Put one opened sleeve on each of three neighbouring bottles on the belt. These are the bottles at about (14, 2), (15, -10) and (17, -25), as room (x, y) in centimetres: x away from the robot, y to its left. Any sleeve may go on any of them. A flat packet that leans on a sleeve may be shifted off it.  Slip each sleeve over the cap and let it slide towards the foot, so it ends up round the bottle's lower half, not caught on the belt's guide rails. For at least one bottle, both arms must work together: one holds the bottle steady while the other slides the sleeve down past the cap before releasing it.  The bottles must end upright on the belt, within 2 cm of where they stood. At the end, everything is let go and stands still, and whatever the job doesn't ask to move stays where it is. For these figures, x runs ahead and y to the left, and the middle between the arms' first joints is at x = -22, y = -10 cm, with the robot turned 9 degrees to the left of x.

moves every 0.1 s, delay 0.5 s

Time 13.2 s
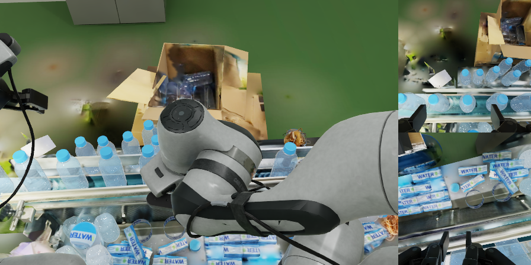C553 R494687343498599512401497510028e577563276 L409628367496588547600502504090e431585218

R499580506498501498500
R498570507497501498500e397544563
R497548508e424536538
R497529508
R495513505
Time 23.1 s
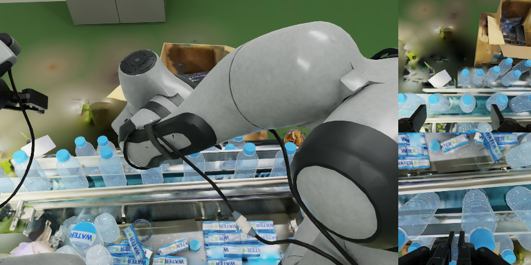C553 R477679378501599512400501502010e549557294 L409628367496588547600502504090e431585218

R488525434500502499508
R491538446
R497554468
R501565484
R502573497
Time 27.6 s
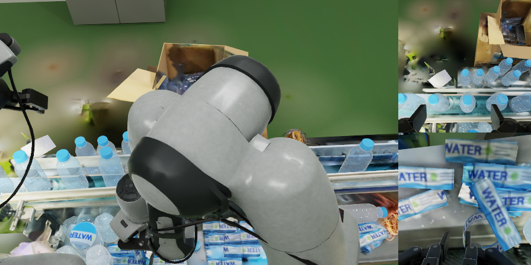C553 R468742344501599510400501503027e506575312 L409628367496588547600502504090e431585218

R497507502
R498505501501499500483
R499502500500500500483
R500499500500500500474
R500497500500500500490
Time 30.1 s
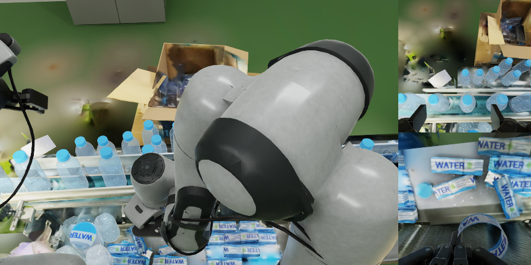C553 R483718348503599513400502502002e534561301 L409628367496588547600502504090e431585218

R536426490499525504499
R538429494499531503499
R545443503500539503499
R551457512499544502499
R556478520499546502499
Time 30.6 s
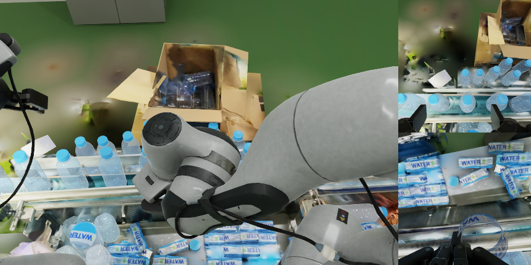C553 R494688349505599513401503515002e570559280 L409628367496588547600502504090e431585218

R558492524498546502499
R558501526498546502499
R559504528497546502499
R559505531497546501499
R558505534497546500499
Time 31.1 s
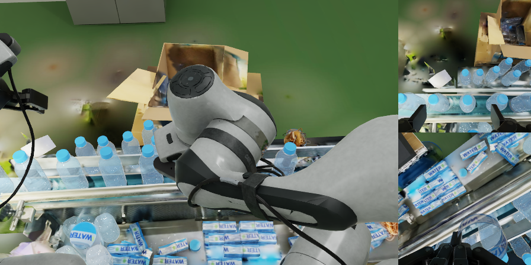C553 R512668354509599512420500560002e584567262 L409628367496588547600502504090e431585218

R540504527497532499499
R521504519498517499499
R506503511498507499499
R498501505
R497500503
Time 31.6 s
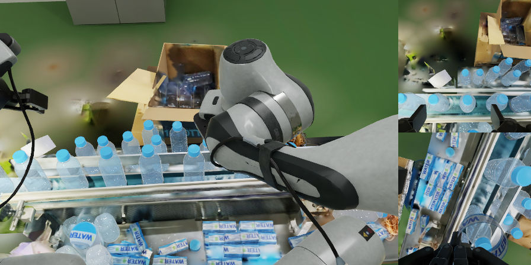C553 R535669364510599505470498595002e577566256 L409628367496588547600502504090e431585218

R497499502
R497499502
R497500501
R497500500
R497501500
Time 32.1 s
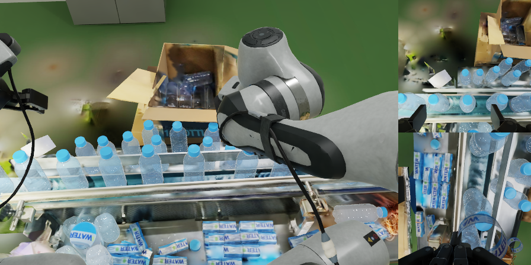C553 R541670368512599502485500599002e571563260 L409628367496588547600502504090e431585218

R498500499
hold
hold
hold
hold
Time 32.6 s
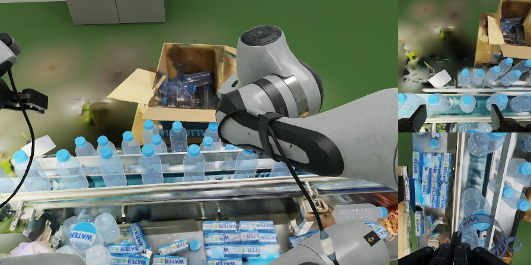C553 R541669369512599502485500599002e571563261 L409628367496588547600502504090e431585218

hold
R501510500 L522508500501502500500
R500519500 L544517500503503499500
R500529501 L565524500504504499500
R501536501 L577528499505504498500
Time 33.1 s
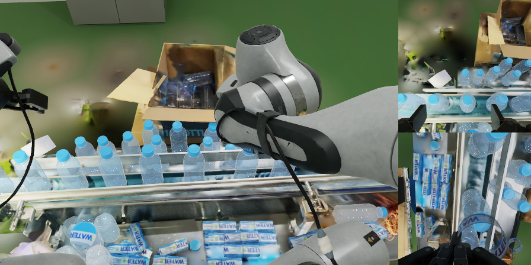C553 R540670369512599501485500599002e570562262 L409628367496588547600502504090e430585218

R502540501 L579528496506504498500
R503540501 L577526495507504498500
R504529501 L575525494507504497500
R504518501 L573525494507504497500
R505509501 L572526495506504497500
R505504501 L573527497506504497500
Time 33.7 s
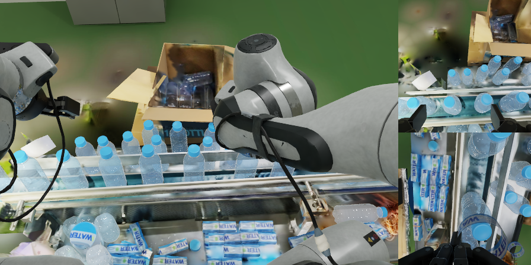C553 R539677369511599501484501599002e568561266 L429636369498587549600503499090e428585217

R505502501 L574529499504504497500
R505502501 L576531500503504497500
R504502500502500499514 L576534501502504497500
R503501498502499499509 L576536501502504497500
R501500498501499499509 L570540501504502497500
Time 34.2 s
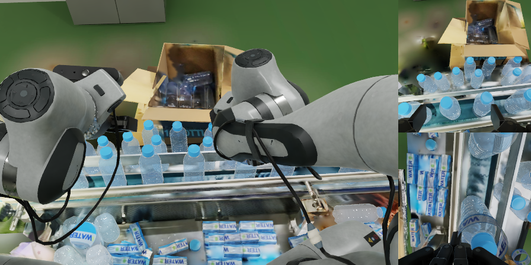C553 R539684370511599499485502599002e566559271 L456645368503582557600502492090e423585218

R500498498 L565544500506499497500
R499473499 L550549500510495497500
R499449499 L537551501514492497500
R508443511500508500506 L524552502517490497500
R516444523501515501506 L515550502519488498500
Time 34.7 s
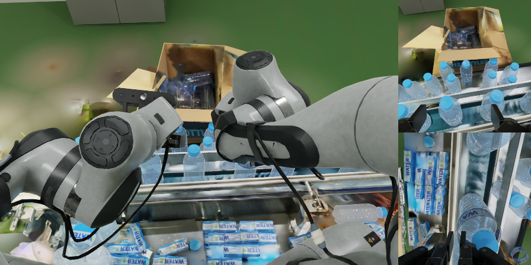C553 R540685370512599501484501599011e566559270 L483656368507577563599503486090e429578225

R526466538500525502515 L509548502521487498500e575583461
R534488548498532502509 L505543505524486499500
R538505556496536502517 L499522510522490501500
R540515563494538501509 L495502515519493502500
R539519569494538500517 L493486518514496501500
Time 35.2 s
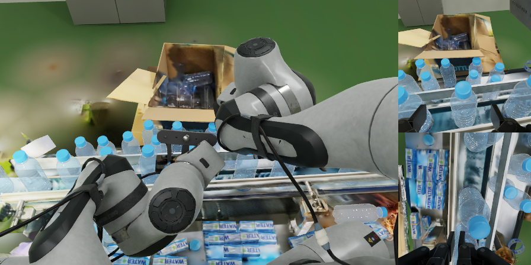C553 R543673373514599503490499599016e567560269 L499677365505567574600500493090e451580229

R538519573495538500509 L494483514509497499500
R538519574495537500517 L495488509505497498500
R538517574496537500509 L496491506503497498500
R538516573496537500517 L496492505503498499500
R538515572496538500509 L497493505
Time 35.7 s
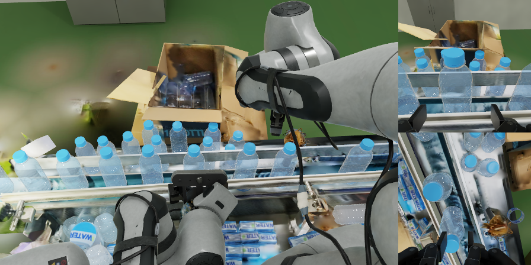C553 R559670390511599499534497594034e562558281 L502691364497553585600501502090e468600221

R537515571496538500517 L498494503
R537515572496537501509 L499496502
R536516572496537501518 L499498500
R535518573497536501509 L500499499
R531531566497532501515 L501501498
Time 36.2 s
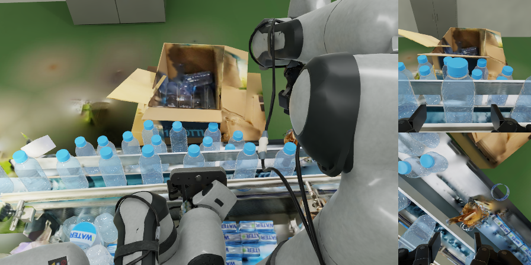C553 R576675414509599493575498566060e553561310 L501689366496551586600500505090e469604219

R525544559497529502506 L501501497
R513561539497519502507 L500502498
R502572523497511502500 L500501499
R492577511498504503500
R487576506499501503500e504531523
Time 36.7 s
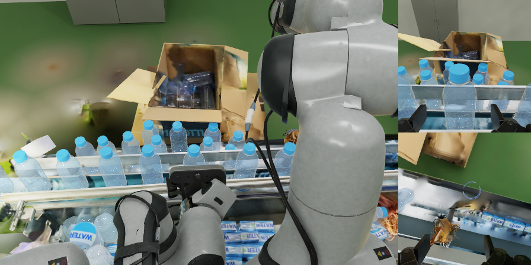C553 R593680437504599489597498522078e551574336 L500687367496549587600500505090e469605218

R485575502500500503500e505529519
R486574498501500504500
R488573495501500503500
R488572495501501503500
R487563496500500504500
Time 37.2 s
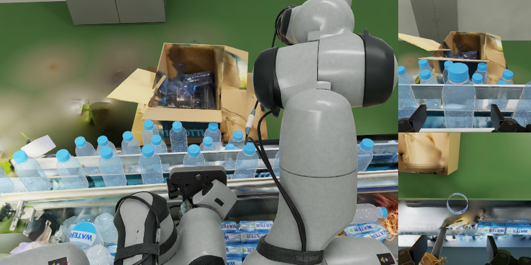C553 R600704444504599485600497506084e553590352 L501687367496549587600500505090e468605218

R487556498500500504500
R488537502501499504500
R488521505501499504500
R488509507501499504500
R488504508501499504500
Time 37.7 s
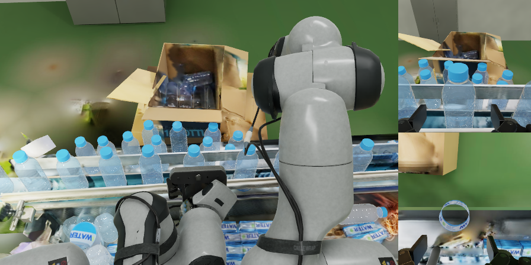C553 R599730441504599485600497505084e555599357 L501687367496549587600500505090e468605218

R488503508501499505500
R488504507501499505500
R490504505501499504500
R493504503
R496504501
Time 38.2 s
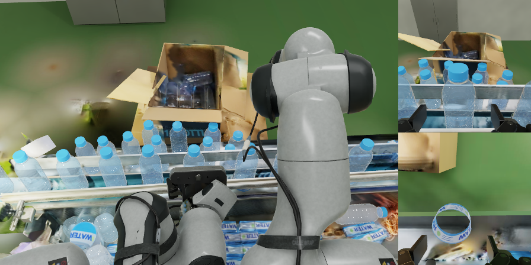C553 R599738439504599485600496505084e555604360 L501687367496549587600500505090e468605218

R499503500
R500502500
hold
hold
hold
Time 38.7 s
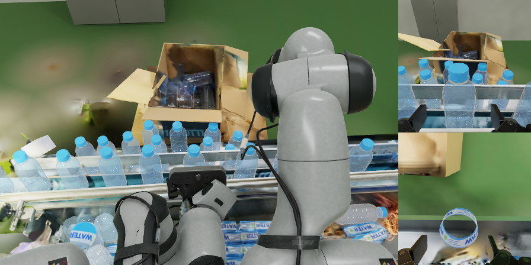C553 R596739441500599487600500505084e555604360 L500687367496549587600500505090e468605218

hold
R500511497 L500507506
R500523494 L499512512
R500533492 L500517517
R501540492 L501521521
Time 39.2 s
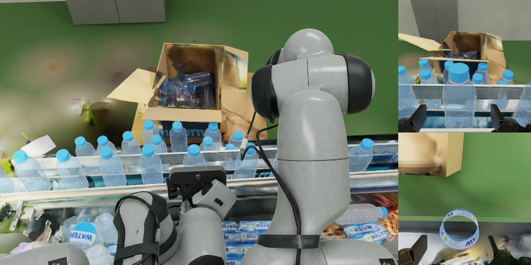C553 R596739441500599486600501505084e555606361 L500687367496549587600500505090e469606218

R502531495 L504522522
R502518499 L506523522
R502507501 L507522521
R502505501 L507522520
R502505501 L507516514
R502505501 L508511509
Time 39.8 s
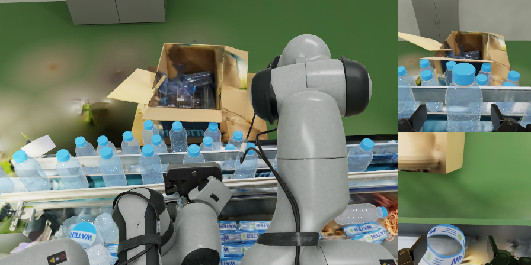C553 R596749438499599485600502505085e556609362 L498692372495549587600500506090e476607224

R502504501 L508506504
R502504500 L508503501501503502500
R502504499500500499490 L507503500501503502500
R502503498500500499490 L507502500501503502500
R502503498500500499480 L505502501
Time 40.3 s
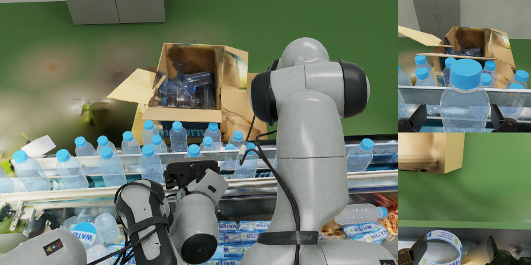C553 R596750438499599485600501505085e556611363 L497698379495551586600499507090e486608233

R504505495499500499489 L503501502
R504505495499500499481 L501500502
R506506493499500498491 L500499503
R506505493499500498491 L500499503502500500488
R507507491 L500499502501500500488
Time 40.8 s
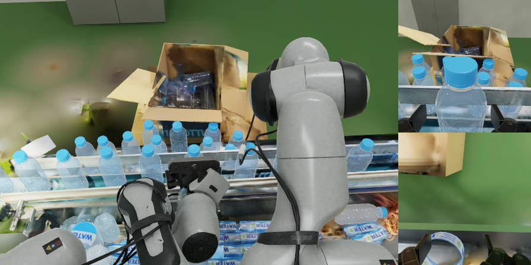C553 R595749440499599487600501505075e556610362 L499699379496551586600500505090e487609234

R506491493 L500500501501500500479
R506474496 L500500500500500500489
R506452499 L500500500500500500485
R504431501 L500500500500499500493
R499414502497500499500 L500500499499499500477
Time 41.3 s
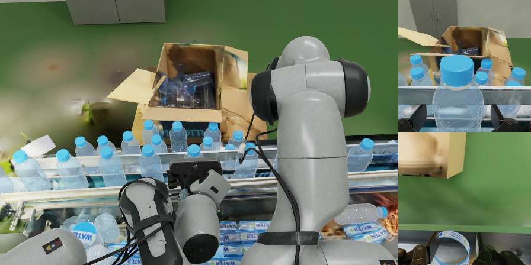C553 R594748441499599487600502505056e556609362 L499699379496550587600500504079e487610233

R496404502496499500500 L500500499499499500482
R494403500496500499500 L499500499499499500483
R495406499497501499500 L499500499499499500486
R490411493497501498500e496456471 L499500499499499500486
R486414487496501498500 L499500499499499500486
